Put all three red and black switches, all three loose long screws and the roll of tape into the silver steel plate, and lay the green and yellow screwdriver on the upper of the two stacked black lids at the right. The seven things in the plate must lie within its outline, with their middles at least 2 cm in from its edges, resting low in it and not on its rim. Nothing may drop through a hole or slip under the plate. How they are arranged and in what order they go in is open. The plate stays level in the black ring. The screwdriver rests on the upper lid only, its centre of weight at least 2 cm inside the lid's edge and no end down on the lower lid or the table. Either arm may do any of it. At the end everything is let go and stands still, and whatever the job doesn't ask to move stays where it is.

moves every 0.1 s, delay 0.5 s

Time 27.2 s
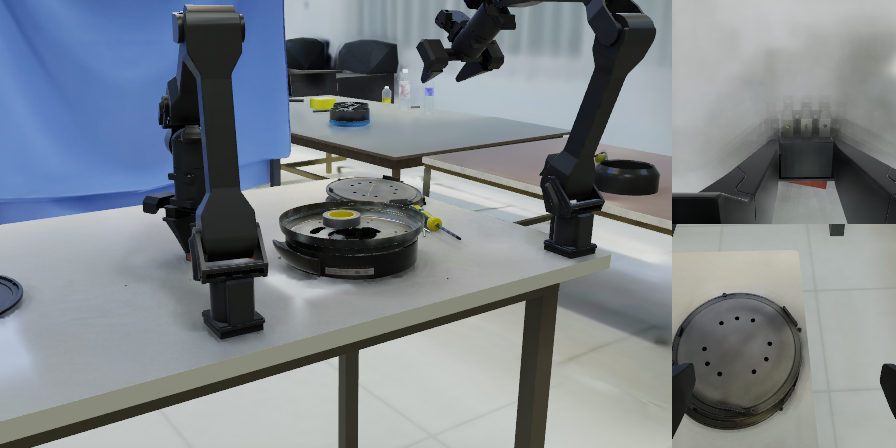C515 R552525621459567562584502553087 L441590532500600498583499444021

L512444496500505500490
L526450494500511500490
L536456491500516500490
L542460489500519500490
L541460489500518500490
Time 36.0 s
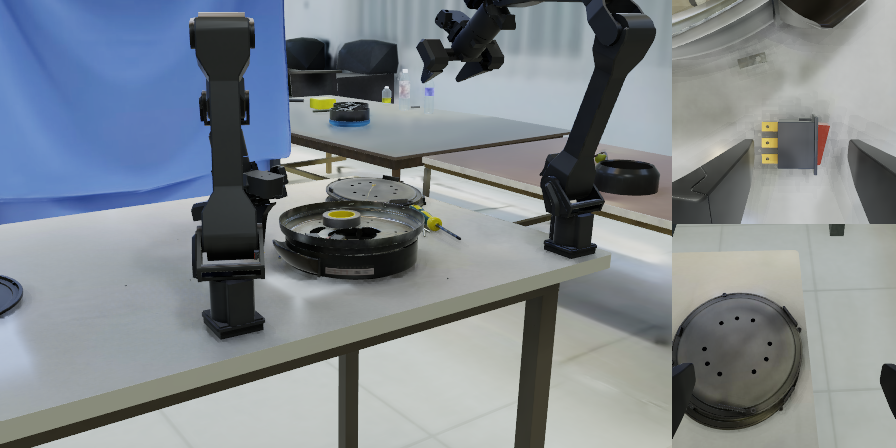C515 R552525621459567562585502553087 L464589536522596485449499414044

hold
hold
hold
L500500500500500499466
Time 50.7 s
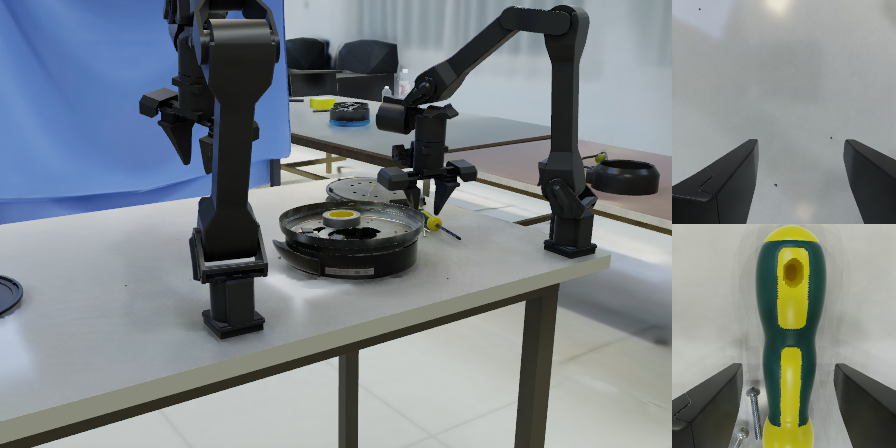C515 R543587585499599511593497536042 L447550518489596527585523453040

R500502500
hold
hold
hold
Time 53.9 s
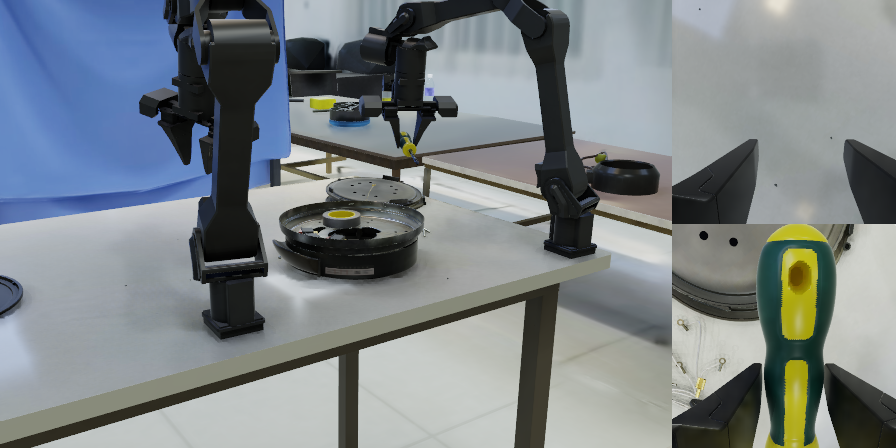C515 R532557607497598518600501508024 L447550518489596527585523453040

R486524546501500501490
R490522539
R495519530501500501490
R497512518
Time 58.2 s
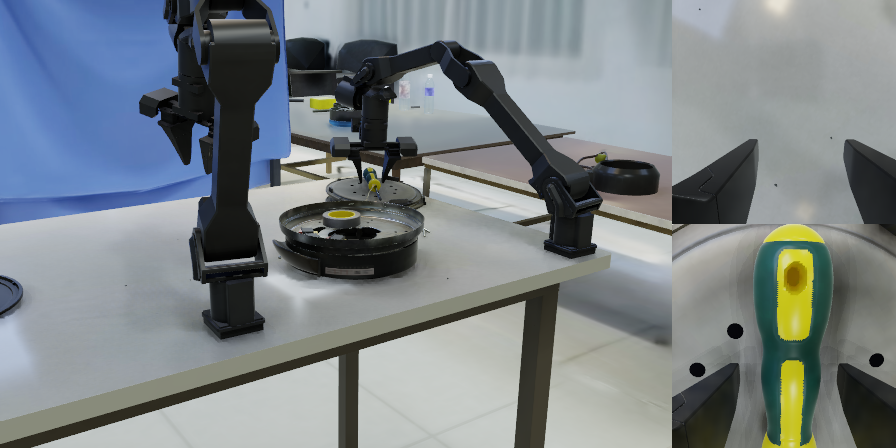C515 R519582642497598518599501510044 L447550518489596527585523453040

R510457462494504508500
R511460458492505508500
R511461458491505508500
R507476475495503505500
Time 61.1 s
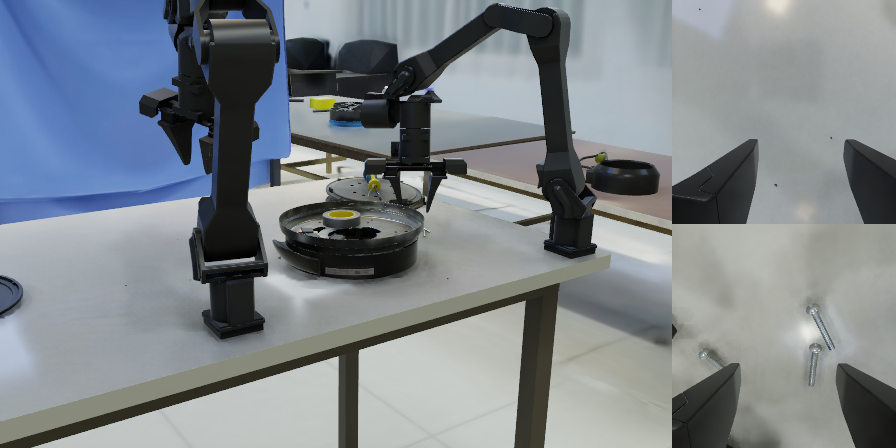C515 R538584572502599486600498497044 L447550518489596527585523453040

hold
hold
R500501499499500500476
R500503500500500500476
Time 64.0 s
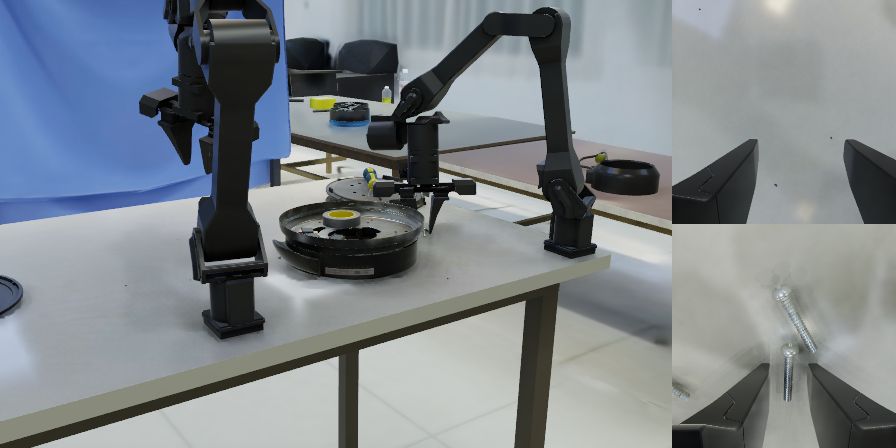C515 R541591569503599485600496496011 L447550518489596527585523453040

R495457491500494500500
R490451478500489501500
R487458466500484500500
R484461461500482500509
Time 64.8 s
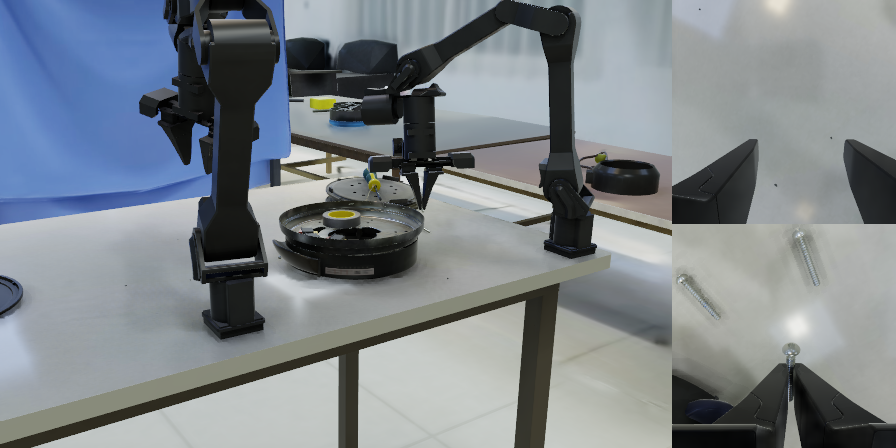C515 R537574561505599485599497511001 L447550518489596527585523453040

hold
hold
hold
R496501495500496500500
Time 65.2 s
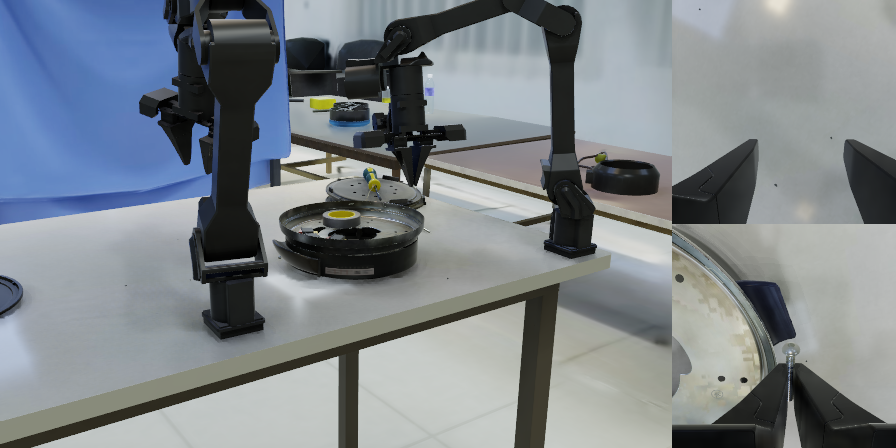C515 R533564551507599486596497526002 L447550518489596527585523453040

R485502480500486500500
R474504460500475500500
R470507442500467500500
R474510435500465500500
R481510440500469500500
R490507459500479500500
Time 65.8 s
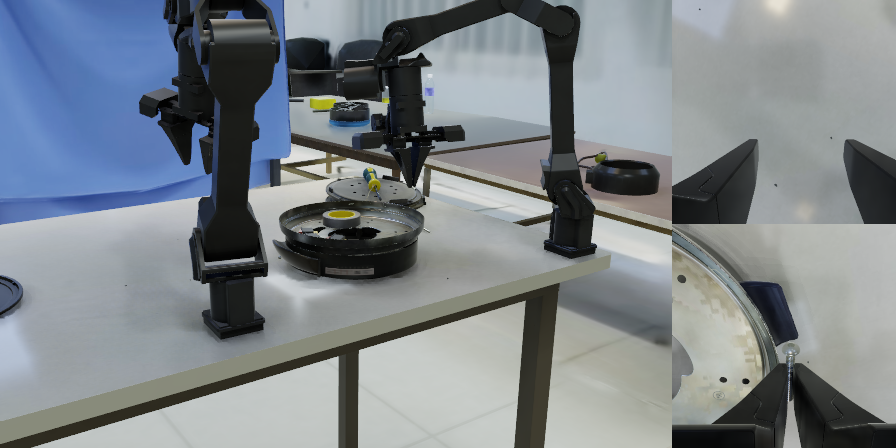C515 R531565549509599487595496532002 L447550518489596527585523453040

R496503482500491501500
R499501497
hold
hold
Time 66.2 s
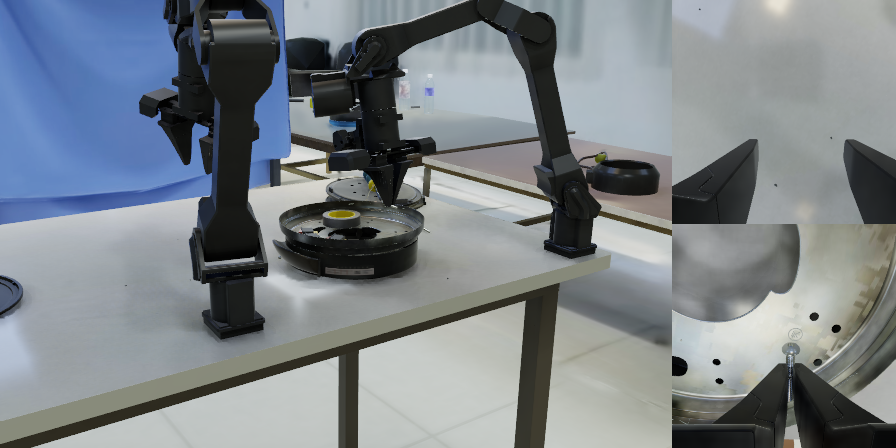C515 R521569525514599491570497571002 L447550518489596527585523453040

hold
R500503500
R500507499
R501508499
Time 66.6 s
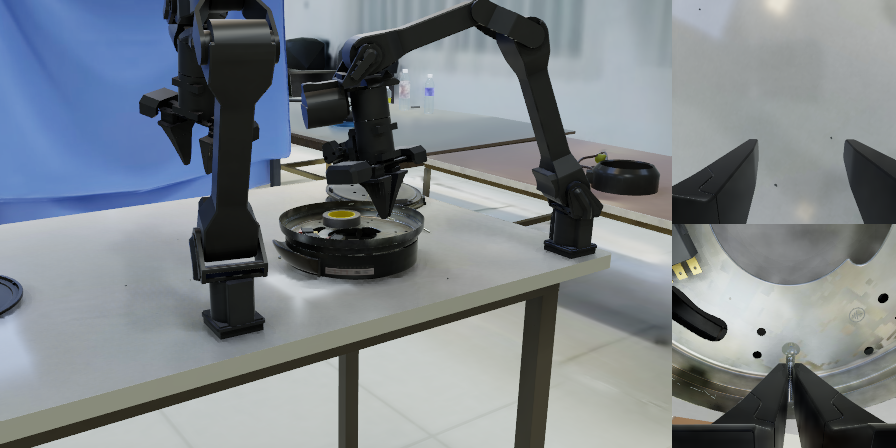C515 R520570521515599492564496577002 L447550518489596527585523453040

R501506499
R501507500
R500506500
R500506500
R501506499
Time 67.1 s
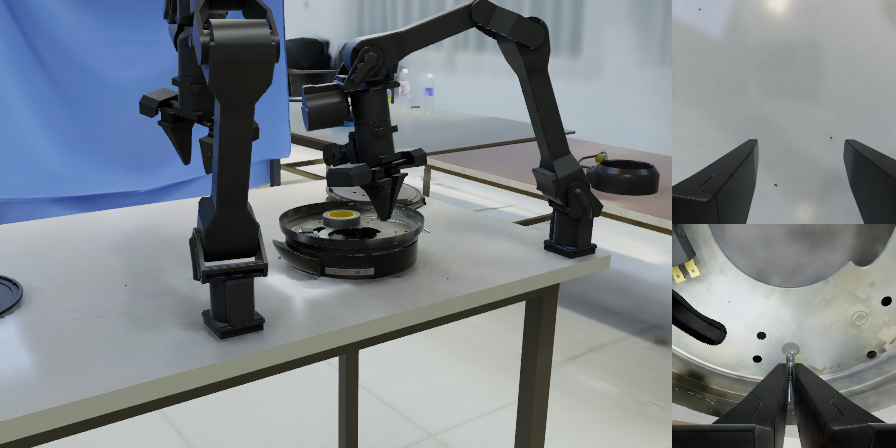C515 R520571520514599492564497576002 L447550518489596527585523453040

R501505499
R500505499
R500505500
R500505500
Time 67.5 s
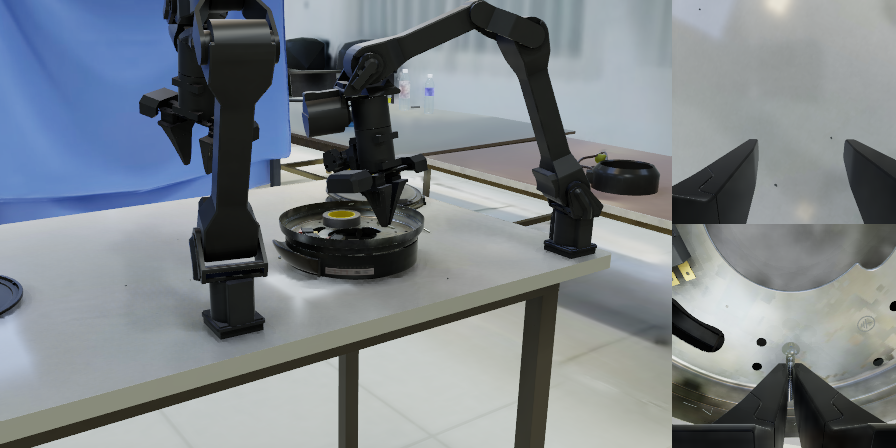C515 R520573520514599492564497577002 L447550518489596527585523453040

R501505500
R501505500
R500505500
R500505500
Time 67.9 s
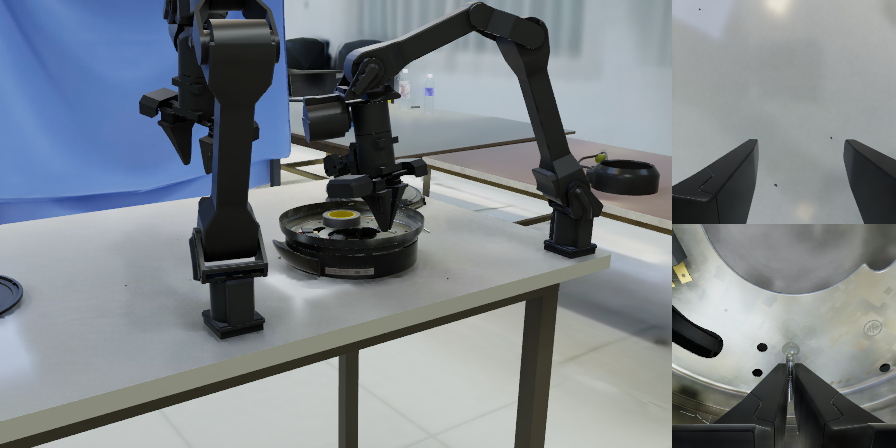C515 R520575520514599492564497577002 L447550518489596527585523453040

R501504500
R501503500
hold
hold
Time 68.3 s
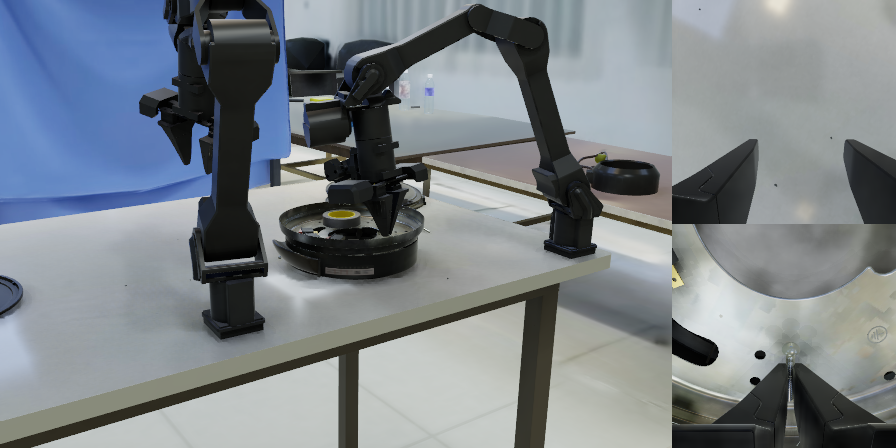C515 R520577520514599492564497577002 L447550518489596527585523453040

hold
R500500500500500499519
R500499500500500499519
R500499500500500500509
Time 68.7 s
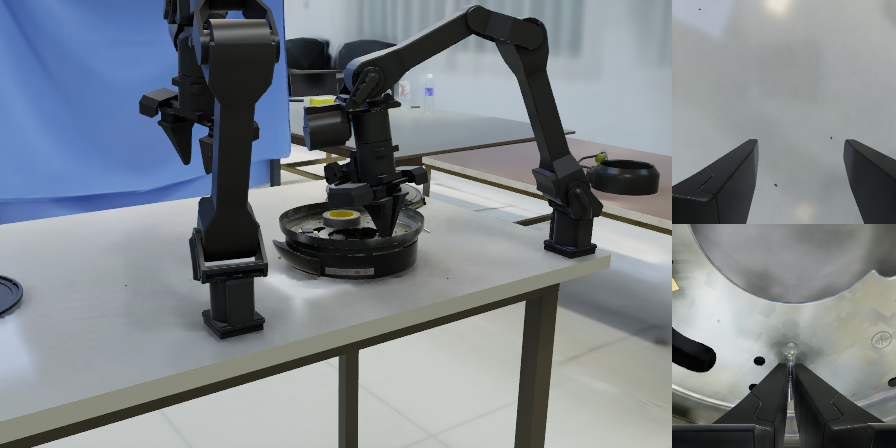C515 R520578520514599492564497577002 L447550518489596527585523453040

R500498500
R501478508500503500500
R502457516500506501500
R507452528500512502500
R511457535499515503500
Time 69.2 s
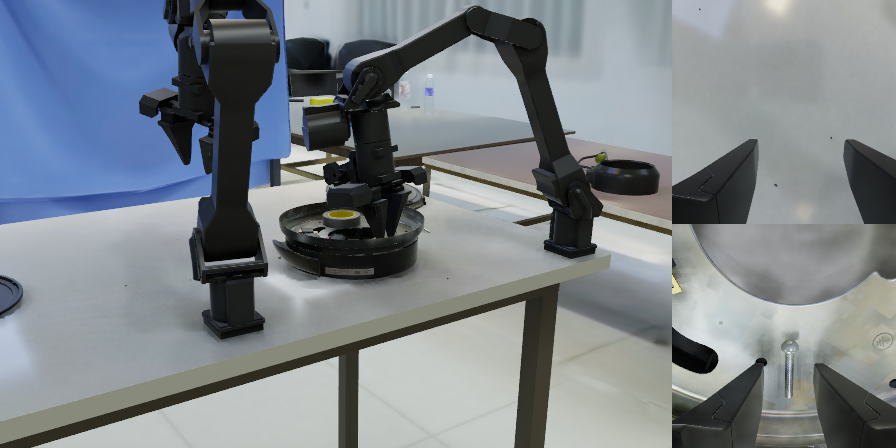C515 R521578520515599492564496577020 L447550518489596527585523453040

R514461538499517503500
R515460538499517503500
R509476522500510502500
R503492507500504501500
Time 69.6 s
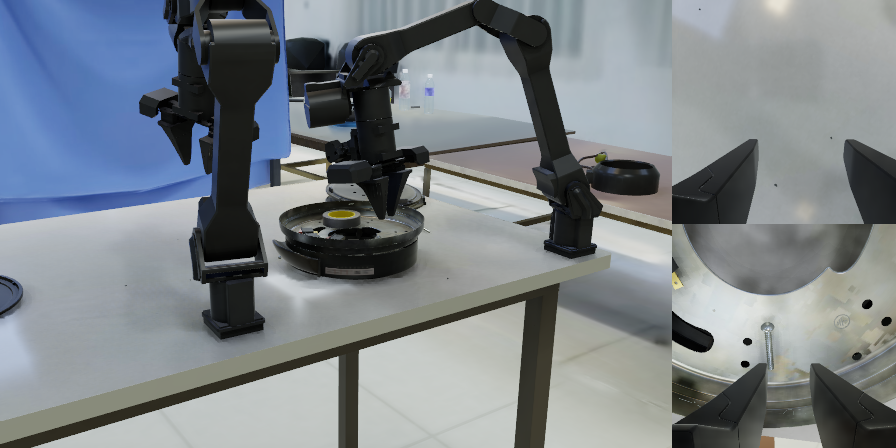C515 R521565526513599491570497571020 L447550518489596527585523453040

hold
hold
hold
hold
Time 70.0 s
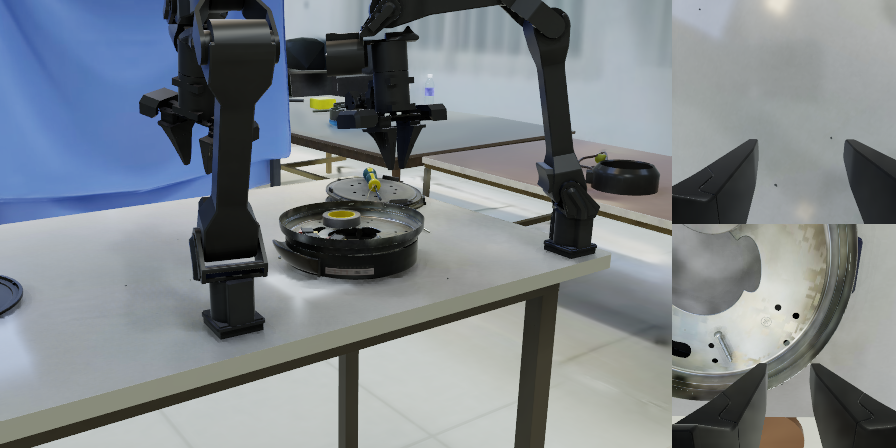C515 R526551540507599489584500554020 L447550518489596527585523453040

R499504506
R498518522500501499500
R501534542501502498500
R508548557501503498500
R518556564501503498500
R528557562500503497500
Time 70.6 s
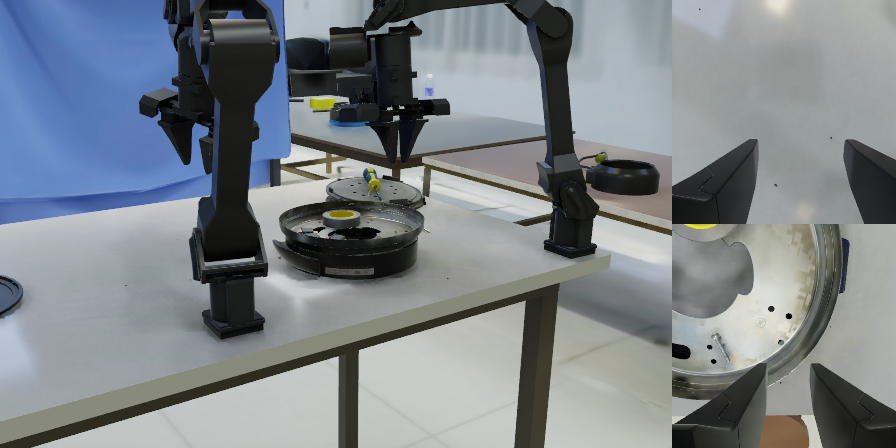C515 R526552540506599489584501554020 L447550518489596527585523453040

R535551552499502497500
R534541538499502498500
R522525521
R509510508
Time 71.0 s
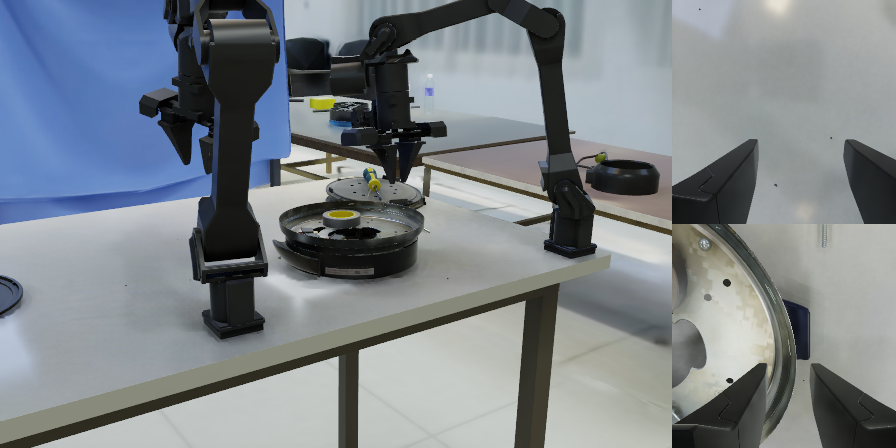C515 R529569560508599488586499550020 L447550518489596527585523453040

R502502502
hold
hold
hold
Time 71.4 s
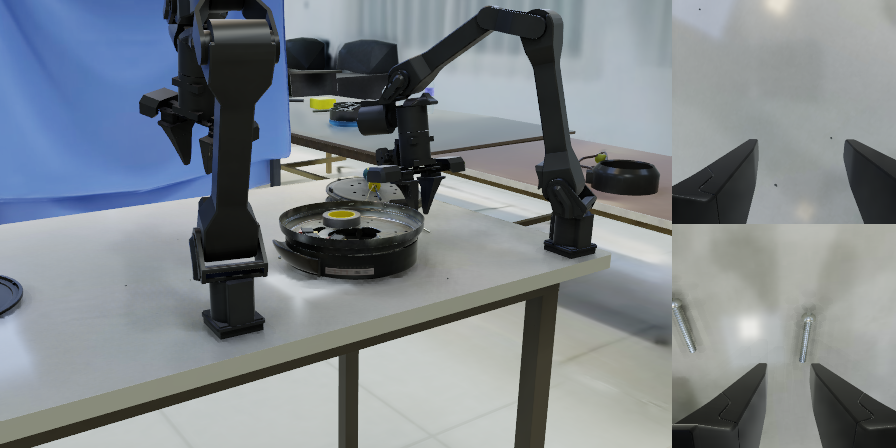C515 R541585576510599487588498548020 L447550518489596527585523453040

R500502499499501500500
R499504499500502500500
R500505499500503500500
R500505499
R499504499499502500500
R500504499
R500504499
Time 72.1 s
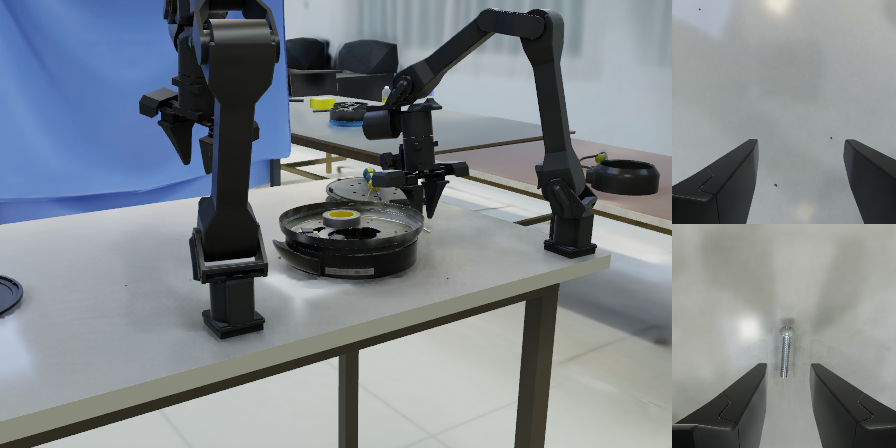C515 R542586576510599486588498547020 L447550518489596527585523453040

R500505499
R500505499500501499500
R501504499
R500504500
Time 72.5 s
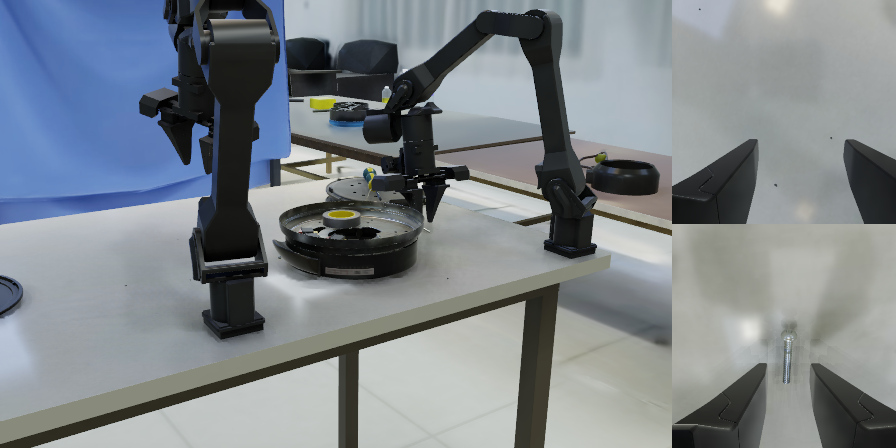C515 R542588576510598486589498545020 L447550518489596527585523453040

R500505500
R500505500
R500504500
R500504500
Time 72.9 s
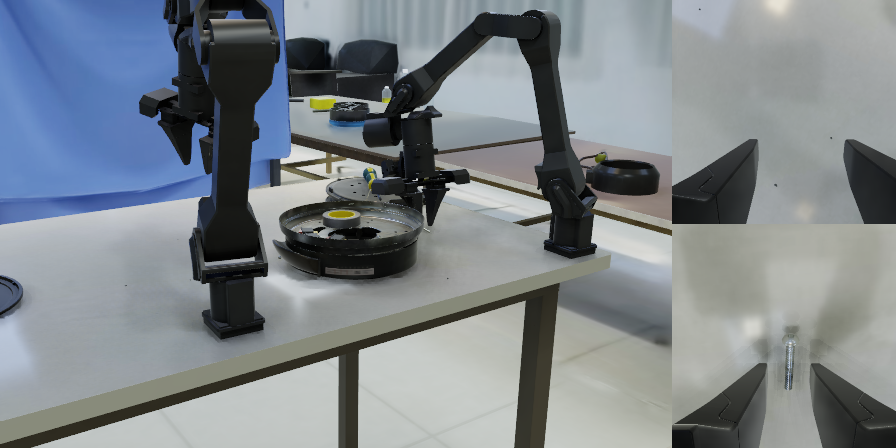C515 R542589575510598485590497544020 L447550518489596527585523453040

R500500500
R500500500
R500500500
R500499500
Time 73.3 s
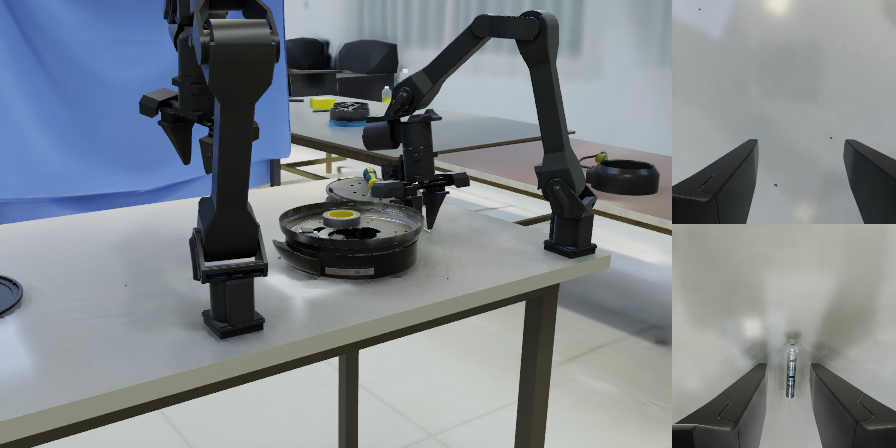C515 R542591575510598485590497544020 L447550518489596527585523453040

R500498500
hold
R500499500500500500495
R500500500500500500495
R499500501500500501495
R499501501500500501495
R500501500500500500495
R501500500500500500496
R497478495500497500495
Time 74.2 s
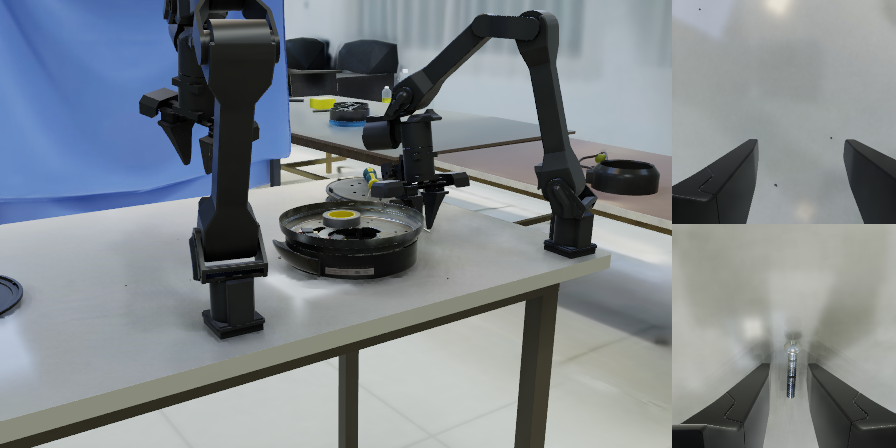C515 R542590575510598486590497544012 L447550518489596527585523453040

R494457490500495500500
R490451477500489500500
R488458466500484500500
R487461460500482500509
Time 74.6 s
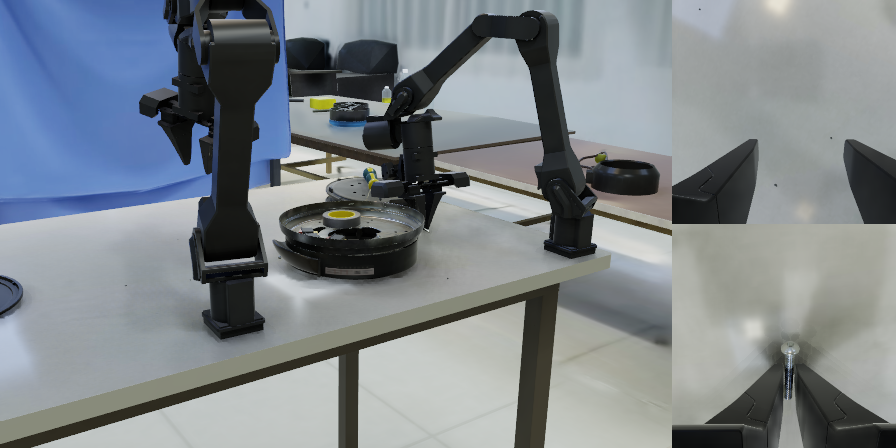C515 R542590576510598486590498544001 L447550518489596527585523453040

R487460460500482500500
R492476477501490500500
R498492492500497500500
hold
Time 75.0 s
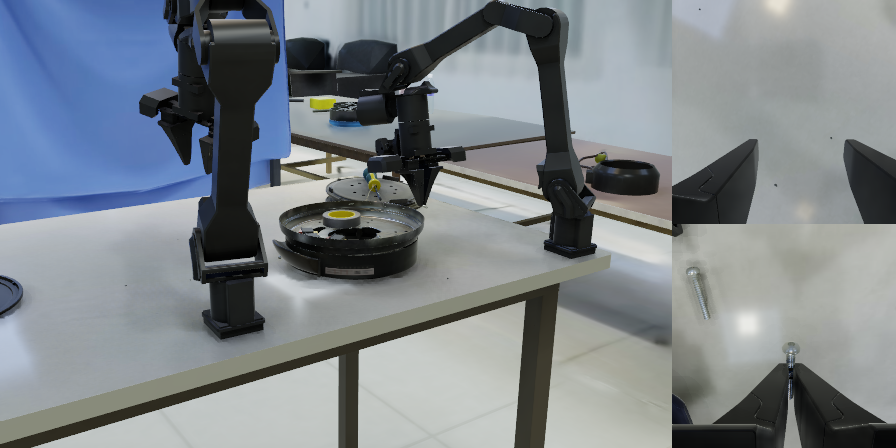C515 R538574568512598487583497556001 L447550518489596527585523453040

hold
hold
hold
R496502494500497500500
